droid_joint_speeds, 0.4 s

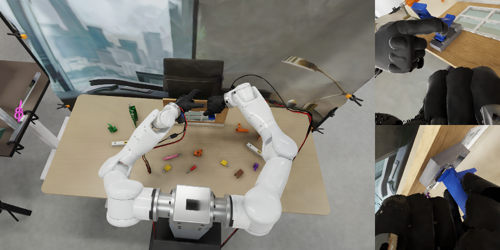R joints -15 -60 16 -56 -114 -55 -55, 560 -86 228, 18 -5 -98, -9 -100 3, 20, tips -20 -136 203, -16 -161 196, -21 -125 110, -6 -125 109, 8 -117 98. L joints 55 -62 -52 -103 7 33 -19, 536 -16 318, 5 -95 -29, 95 14 -29, 94, tips -72 79 200, -53 216 201, -19 123 108, -9 124 93, 8 116 92. Camera -135 20 1262, 50 2 -86, 7 -100 2

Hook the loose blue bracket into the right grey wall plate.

[0.07, -0.07, -0.09, 0.16, -0.02, 0.06, -0.11, 1.00, 0.000, 0.000, 0.000, 0.000, 0.000, 0.000, 0.000, 0.000, 0.000, 0.000, 0.000, 0.000, 0.000, 0.000, 0.000, 0.00, 0.00, 0.00, 0.00, 0.00, 0.00, 0.00, 0.00, 0.000, 0.000, 0.000, 0.000, 0.000, 0.000, 0.000, 0.000, 0.000, 0.000, 0.000, 0.000, 0.000, 0.000, 0.000]
